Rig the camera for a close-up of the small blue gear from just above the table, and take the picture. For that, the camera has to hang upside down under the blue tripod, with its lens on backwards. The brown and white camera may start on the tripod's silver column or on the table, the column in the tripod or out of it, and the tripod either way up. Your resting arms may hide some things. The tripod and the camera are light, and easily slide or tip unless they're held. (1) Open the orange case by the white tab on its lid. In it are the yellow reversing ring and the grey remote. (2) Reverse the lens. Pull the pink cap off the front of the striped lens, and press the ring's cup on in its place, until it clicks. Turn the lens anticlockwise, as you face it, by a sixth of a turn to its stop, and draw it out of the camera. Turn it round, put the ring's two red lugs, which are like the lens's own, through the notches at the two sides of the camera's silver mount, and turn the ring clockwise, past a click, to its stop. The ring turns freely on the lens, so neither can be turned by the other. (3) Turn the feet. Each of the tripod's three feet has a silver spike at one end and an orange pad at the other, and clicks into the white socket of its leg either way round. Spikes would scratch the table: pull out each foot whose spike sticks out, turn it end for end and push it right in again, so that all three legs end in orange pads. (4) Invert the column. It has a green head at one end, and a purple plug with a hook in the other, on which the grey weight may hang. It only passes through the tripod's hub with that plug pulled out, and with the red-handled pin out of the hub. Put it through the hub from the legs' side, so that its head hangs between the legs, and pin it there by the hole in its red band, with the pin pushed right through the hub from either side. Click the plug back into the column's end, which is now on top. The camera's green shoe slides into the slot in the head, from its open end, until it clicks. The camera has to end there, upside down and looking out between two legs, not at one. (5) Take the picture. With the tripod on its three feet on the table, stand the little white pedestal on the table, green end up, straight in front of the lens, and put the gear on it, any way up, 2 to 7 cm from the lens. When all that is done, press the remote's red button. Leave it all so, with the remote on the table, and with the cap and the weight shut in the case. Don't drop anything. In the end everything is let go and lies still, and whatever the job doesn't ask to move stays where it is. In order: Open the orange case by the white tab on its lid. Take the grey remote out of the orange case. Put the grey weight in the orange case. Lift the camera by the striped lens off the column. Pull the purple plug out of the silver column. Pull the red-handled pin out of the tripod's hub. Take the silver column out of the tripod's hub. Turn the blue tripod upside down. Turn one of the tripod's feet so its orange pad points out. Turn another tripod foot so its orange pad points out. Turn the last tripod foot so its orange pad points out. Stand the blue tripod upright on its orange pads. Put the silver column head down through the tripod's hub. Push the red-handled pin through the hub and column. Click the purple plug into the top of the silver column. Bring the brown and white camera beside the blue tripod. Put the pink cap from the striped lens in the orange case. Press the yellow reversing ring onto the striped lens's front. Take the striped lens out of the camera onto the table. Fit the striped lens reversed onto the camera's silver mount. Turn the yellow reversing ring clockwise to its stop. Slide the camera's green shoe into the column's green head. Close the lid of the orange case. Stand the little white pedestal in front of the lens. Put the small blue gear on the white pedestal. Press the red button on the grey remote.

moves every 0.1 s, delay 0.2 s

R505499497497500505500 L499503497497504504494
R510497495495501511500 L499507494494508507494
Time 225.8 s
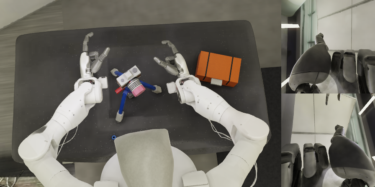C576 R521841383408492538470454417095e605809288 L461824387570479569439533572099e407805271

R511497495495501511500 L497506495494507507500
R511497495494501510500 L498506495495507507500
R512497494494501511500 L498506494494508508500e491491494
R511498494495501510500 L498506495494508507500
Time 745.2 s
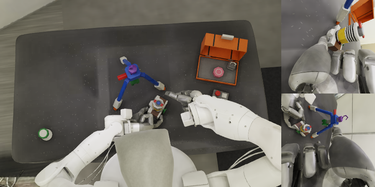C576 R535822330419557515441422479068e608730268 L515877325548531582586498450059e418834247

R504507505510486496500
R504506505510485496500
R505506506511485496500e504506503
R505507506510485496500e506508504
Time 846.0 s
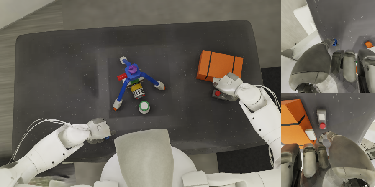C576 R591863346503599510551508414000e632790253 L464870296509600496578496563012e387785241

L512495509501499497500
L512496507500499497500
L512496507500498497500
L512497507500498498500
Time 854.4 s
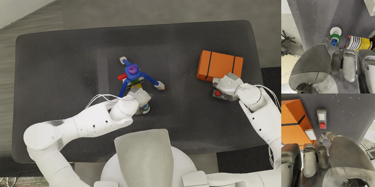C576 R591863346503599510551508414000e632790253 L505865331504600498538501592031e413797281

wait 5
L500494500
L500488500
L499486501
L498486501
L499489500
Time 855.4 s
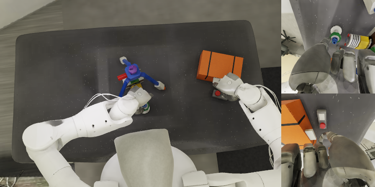C576 R591863346503599510551508414000e632790253 L505861331505600498538501592031e413796281

L497489498500499501500
L495488496500499502500
L495488495
L495488495500499502500
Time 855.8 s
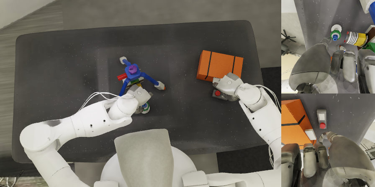C576 R591863346503599510551508414000e632790253 L504856330503600498538501593031e411793281

L495488495
L496491497500500502500
L494492496
L493491493499499502500
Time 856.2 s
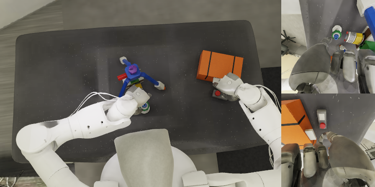C576 R591863346503599510551508414000e632790253 L502852328501600497537502593031e409791279

L491491493
L492491493500499502500
L492491493500499503500
L492490493
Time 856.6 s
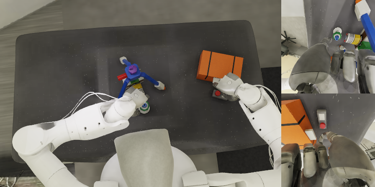C576 R591863346503599510551508414000e632790253 L499848325499600497536504593031e407789278

L492492495499500502500
L490493496
L489493496499500500500
L488494495498501500500
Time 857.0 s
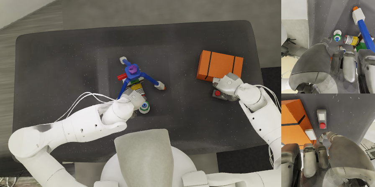C576 R591863346503599510551508414000e632790253 L496844322496600496536505593031e404787276

L487494495
L488494495498500500500
L488494496
L489494496499501500500e493489493
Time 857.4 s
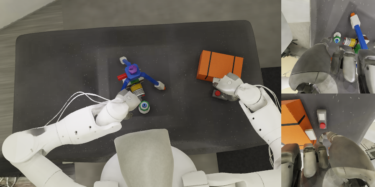C576 R591863346503599510551508414000e632790253 L491842320497600493537508593031e401785272

L488495496499501500500e492488491
L488495497499501500500
L487496496498501499500
L486496496
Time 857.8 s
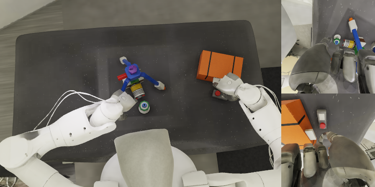C576 R591863346503599510551508414000e632790253 L486840318497600492538509592031e397782268

L487496496
L488496496499501500500
L489497497
L493498499
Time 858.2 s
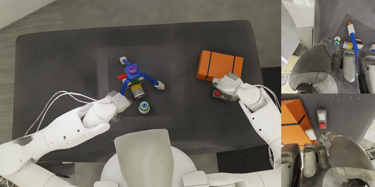C576 R591863346503599510551508414000e632790253 L481838317498599490539510591031e394780263

L494500497500500499500
L494502496501500498500
L493503496502499499500
L494503496502499499500
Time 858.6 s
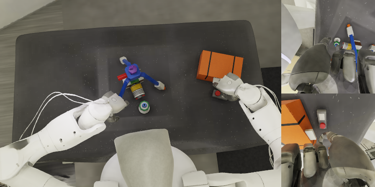C576 R591863346503599510551508414000e632790253 L478838316500600490540509591031e392780259

L494502497
L495502497501500499500
L496502497
L496502497502500499500
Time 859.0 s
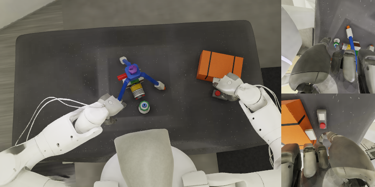C576 R591863346503599510551508414000e632790253 L476839314501600493539506592031e390780255

L497501498
L497501498
L497502498501499500500
L497502498
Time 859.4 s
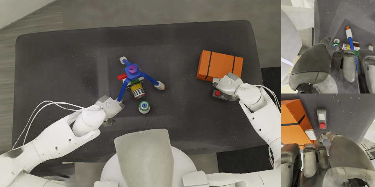C576 R591863346503599510551508414000e632790253 L475839313502600494539504592031e389780252

L496501499501500499500
L497501498
L497502498
L497501498501499500500
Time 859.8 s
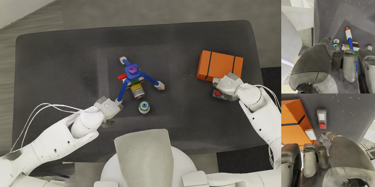C576 R591863346503599510551508414000e632790253 L473840312503600496539503592031e388780250

L497501498
L497502499501499499500
L497501499
L498501499
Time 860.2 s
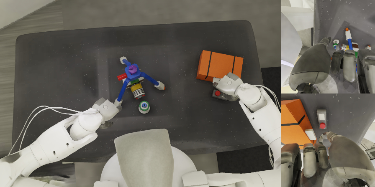C576 R591863346503599510551508414000e632790253 L472840312504600497538501592031e388780248

hold
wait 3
R500506500
R500511500499501500500
R500513500
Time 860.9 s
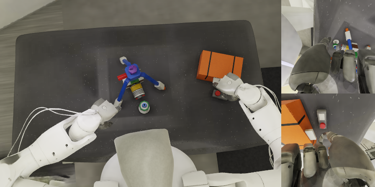C576 R591863346503599511551508414000e632791254 L472840311504600497538501593031e388780247

R500511500500502500500
R500507500
R500507499
R500508500
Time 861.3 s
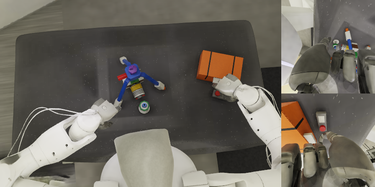C576 R591868346503599510549507413000e632793254 L472840311504600497538501593031e388780247

R500508500500501500500
R500507500e500497504
R500507500e500496505
R501503502
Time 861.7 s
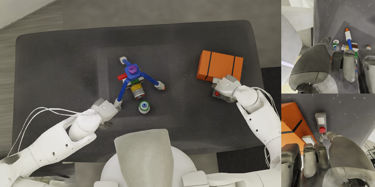C576 R591872345503600509549507413000e631794254 L472840311504600497538501593031e388780247

R500504500500501500500
R500505500
R500505500
R500504500
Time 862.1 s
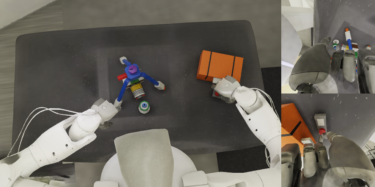C576 R591873346503599510548507412000e631794255 L472840311504600497538501593031e388780247

R500504500
R500504500
R500504500
R500504500
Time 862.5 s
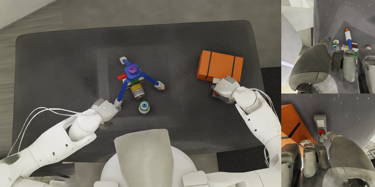C576 R591875346503599510548507412000e631795256 L472840311504600497538501593031e388780247

R500503500e500496504
R500503500e500495504
R501501502
R500503500
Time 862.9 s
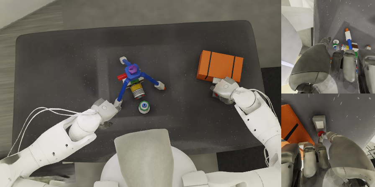C576 R591876346503600509548507412000e631795256 L472840311504600497538501593031e388780247

R500504500
R500503500
hold
hold
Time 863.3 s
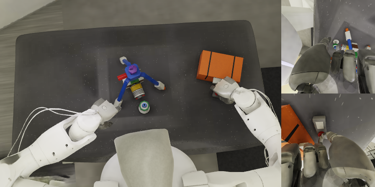C576 R591877346503599510548507412000e630795257 L472840311504600497538501593031e388780247

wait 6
R500502499
R500503499
R500503499
R501502499
R501502499
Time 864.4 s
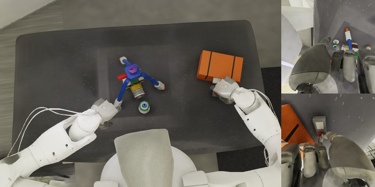C576 R591877346503599510548508413000e631795257 L472840311504600497538501593031e388780247

R501502499
R501502498
R501502498
R501502498
R501503498
R501502498
R501502498
R501502498
R501502498
R501503498
R501503498
R501502498
R501502498
R501496498
R501490498
R500486499
R500485500
R500484501
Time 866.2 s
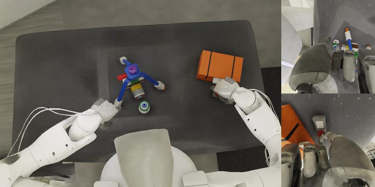C576 R591875345503600509548507412000e631793256 L472840311504600497538501593032e388780247

R500487501
R499488499500501501514
R498486497500501501506
R499485497
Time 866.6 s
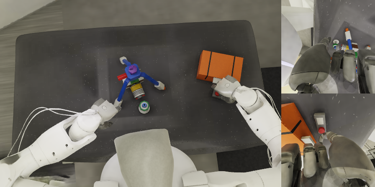C576 R591869345503600509547507412002e632790255 L472840311504600497538501593032e388780247

R499485497
R498485497
R498485497500500500505
R498485498
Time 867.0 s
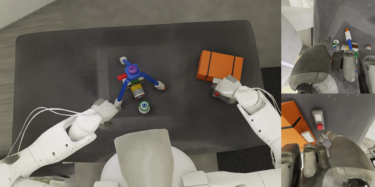C576 R590864343503600509547507412003e633785254 L472840311504600497538501593032e388780247

R499488499
R499488498500500500540
R498486497500500500540
R498485497501500500539
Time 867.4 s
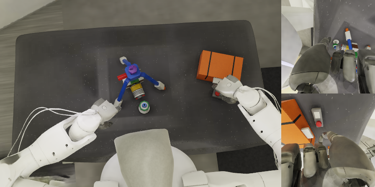C576 R589859342502600508547506412021e634781252 L472840311504600497538501593032e388780247

R498485497501500500521
R498485497500500500510
R498485496
R497486496
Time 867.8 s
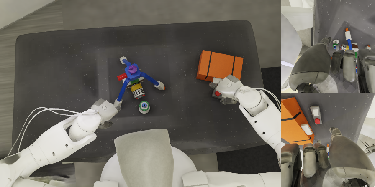C576 R588853340503600509547506412058e634777251 L472840311504600497538501593032e388780247

R498486497
R499491499
R500496500
hold
